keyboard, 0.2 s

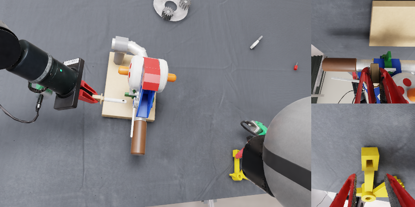R 443 662 82, -29 92 -24, 95 26 -15, 30. L -21 530 196, 63 77 -3, 4 1 100, 9. Camera 700, 22 92 33, 97 -24 0

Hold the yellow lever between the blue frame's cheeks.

R> a1 f3 k1 x1 L> x9
